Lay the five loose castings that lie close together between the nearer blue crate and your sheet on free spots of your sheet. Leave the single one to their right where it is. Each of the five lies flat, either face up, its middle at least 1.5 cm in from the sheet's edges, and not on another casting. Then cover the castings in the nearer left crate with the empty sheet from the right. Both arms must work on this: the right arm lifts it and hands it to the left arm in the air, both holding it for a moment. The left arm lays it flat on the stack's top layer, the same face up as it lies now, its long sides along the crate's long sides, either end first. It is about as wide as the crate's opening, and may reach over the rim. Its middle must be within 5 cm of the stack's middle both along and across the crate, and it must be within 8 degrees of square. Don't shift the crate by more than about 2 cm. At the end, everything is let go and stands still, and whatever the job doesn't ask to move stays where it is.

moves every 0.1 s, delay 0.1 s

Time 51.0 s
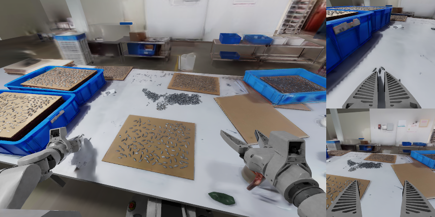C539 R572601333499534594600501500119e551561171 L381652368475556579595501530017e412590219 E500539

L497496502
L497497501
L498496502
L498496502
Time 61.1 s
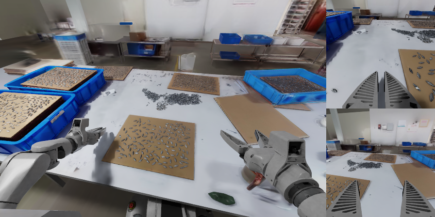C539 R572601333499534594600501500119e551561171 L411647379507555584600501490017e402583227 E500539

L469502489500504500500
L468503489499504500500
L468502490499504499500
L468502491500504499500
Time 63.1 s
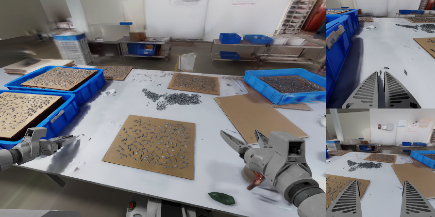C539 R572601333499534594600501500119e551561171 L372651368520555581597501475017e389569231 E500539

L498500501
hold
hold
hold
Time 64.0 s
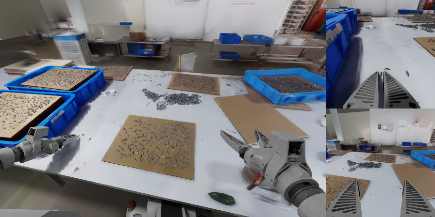C539 R572601333499534594600501500119e551561171 L373653370521555581597501474012e389570234 E500539

L501500506
L499501505
L499504504
L499503505
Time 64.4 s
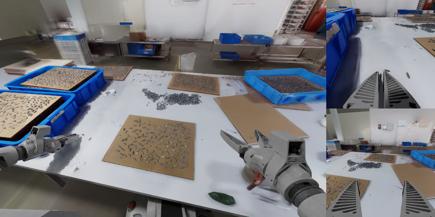C539 R572601333499534594600501500119e551561171 L374653372522555581596501473012e389570236 E500539

L499502504
L499502503
L499503502
L498503501
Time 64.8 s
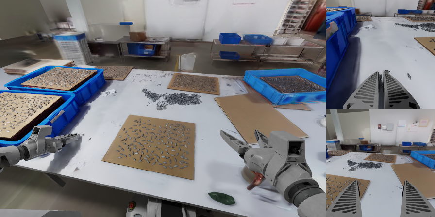C539 R572601333499534594600501500119e551561171 L374654373522555581596501473012e389570237 E500539

L498503500
L499503500
L499503500
L499503499
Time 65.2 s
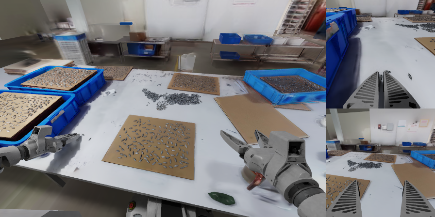C539 R572601333499534594600501500119e551561171 L374654374522554581596501473011e389571238 E500539

L499503499
L499503499
L500503499
L500503499
L499503499
L499503499
L499503499
L499503499
L499503499
L499503499499500500495
L499503499499500500495
L500503499499499500495
L500502499499499500495
L500502498
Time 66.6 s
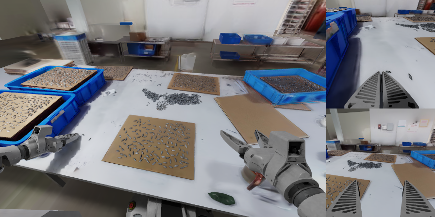C539 R572601333499534594600501500119e551561171 L374654374522554581596501473004e389571238 E500539

L498502498
L498502499500500500508
L498502499
L499498499
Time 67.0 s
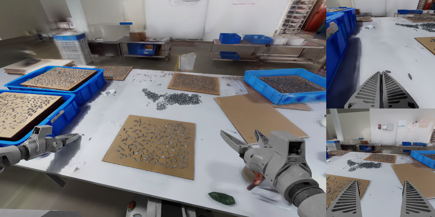C539 R572601333499534594600501500119e551561171 L374654374522554581596501473004e389571238 E500539

L500493499
L508489502499497500500
L517488505500494499500
L528493506500492499500
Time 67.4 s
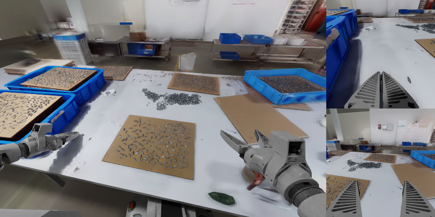C539 R572601333499534594600501500119e551561171 L375651375519554582597502476004e390571235 E500539

L533497506499491499500
L536498507499491499500
L535498508500491499500
L536500508500491498500
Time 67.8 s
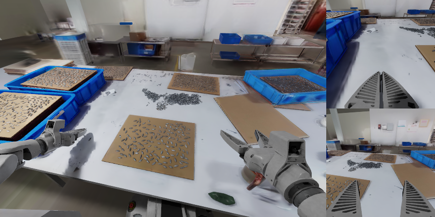C539 R572601333499534594600501500119e551561171 L387648379509555583599503488004e394576230 E500539

L536500508500490498500
L536498510500490498500
L537497511500491498500
L536497511500491499500
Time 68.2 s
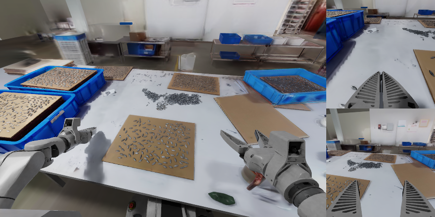C539 R572601333499534594600501500119e551561171 L401649382498555584600502501004e403585229 E500539

L535497511500491499500
L533498511501490499500
L532498512501490499500
L533499511500490499500
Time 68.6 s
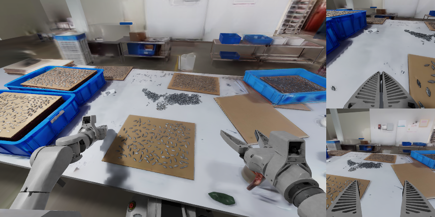C539 R572601333499534594600501500119e551561171 L415648386487555583599502514004e415594234 E500539

L533499511500491500500
L534499511500491499500
L531500511500491499500
L519501507500494499500
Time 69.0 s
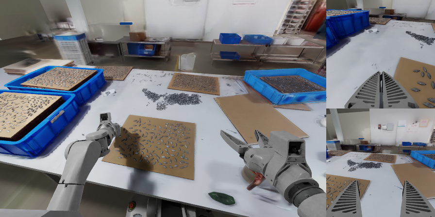C539 R572601333499534594600501500119e551561171 L428649390477555580596502527004e428601240 E500539

L516501506500495499500
L516502506500494500500
L519502507500494500500
L512501505501496500500
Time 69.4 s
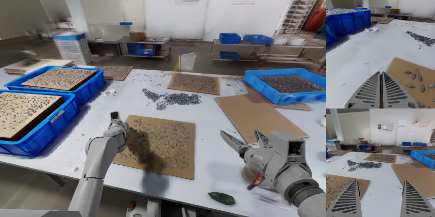C539 R572601333499534594600501500119e551561171 L436650393471555578594502534004e437603245 E500539

L510501504501497499500
L507503502500497500500e515501505
L507503502500497500500
L508503502
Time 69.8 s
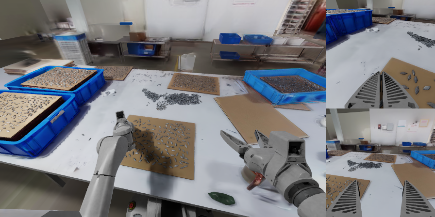C539 R572601333499534594600501500119e551561171 L439650394467554577593502538004e443603247 E500539

L505503502500498500500
L503502501
L502503501
L499504500
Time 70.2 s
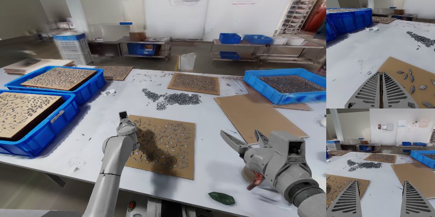C539 R572601333499534594600501500119e551561171 L442651395466554577592501539004e446604248 E500539

L499505500
L499503500
hold
hold
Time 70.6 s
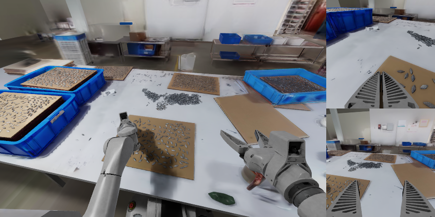C539 R572601333499534594600501500119e551561171 L442653395466554577592501540004e446604248 E500539

hold
L500495500500499500514
L500491500500499500514
L490489494499497500509
L479490489499494500500
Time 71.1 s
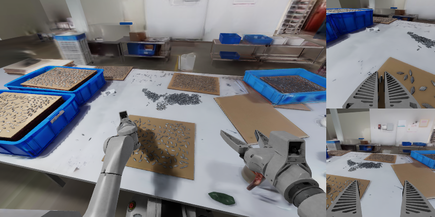C539 R572601333499534594600501500119e551561171 L441650395465554577591501541016e446604248 E500539

L471494485500491499500
L470499482499490499500
L469500481499489499500
L469501482500489499500e501500494
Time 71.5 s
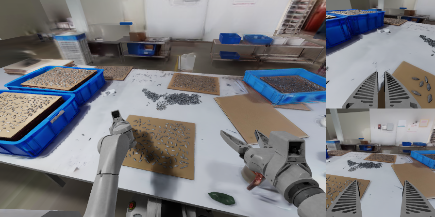C539 R572601333499534594600501500119e551561171 L430647390456554572586502552017e448604246 E500539

L469502482500489500500e500500494
L467501482500490500500
L469502482500490499500
L469502482500489499500
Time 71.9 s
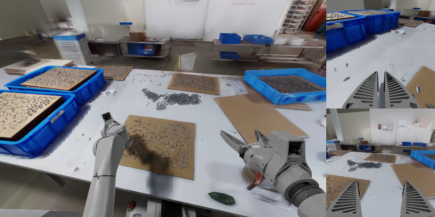C539 R572601333499534594600501500119e551561171 L416647384446554565577502563017e449604244 E500539

L470503482500490499500
L469503482499490499500
L469503482499489499500
L471503484500490499500
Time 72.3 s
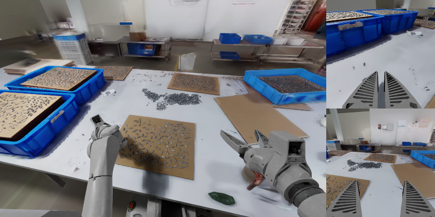C539 R572601333499534594600501500119e551561171 L403648377437554556567502574017e450604244 E500539

L471504485501490499500
L472504485500490499500
L483503491500494499500
L487503493500495499500
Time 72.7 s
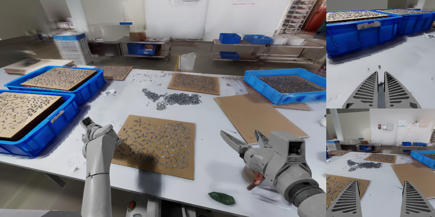C539 R572601333499534594600501500119e551561171 L391648371430554547557502582017e451604245 E500539

L485504491500494499500
L486504492500494499500
L489504494500496499500
L493503496
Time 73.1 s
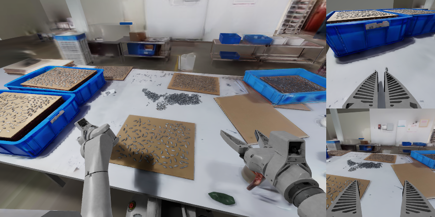C539 R572601333499534594600501500119e551561171 L385649368427554542551502586017e452604246 E500539

L494503496500498500500e506500502
L494504496500497500500e506500502
L496504497
L495503497
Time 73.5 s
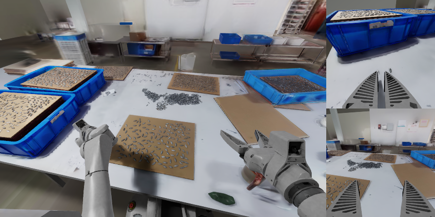C539 R572601333499534594600501500119e551561171 L383650367426554540549502587017e453604246 E500539

L495503497500498499500
L495504497
L496504498500498499500
L498503498
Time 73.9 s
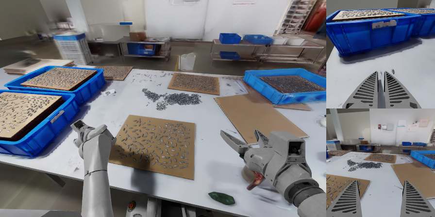C539 R572601333499534594600501500119e551561171 L381651366425554539547502588017e453604247 E500539

L500502499
L500502499
L500502499
L500501498
L500501498
L500501498
L500502498
L500502498
L500502499
L500502499
L501502499
L501502499
L501502499
L496504502500500499493
L493506504500500499493
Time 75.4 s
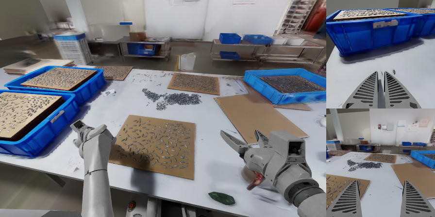C539 R572601333499534594600501500119e551561171 L380651366425554538546502589016e453604247 E500539

L494504505
L495502506
L495502506
L496501505
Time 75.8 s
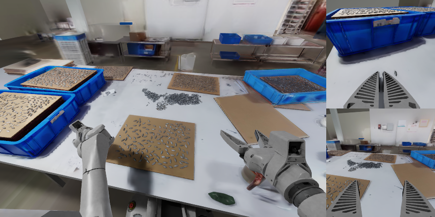C539 R572601333499534594600501500119e551561171 L377653367425555538546502589009e451604249 E500539

L497502504
L497504504
L498504504
L499503503
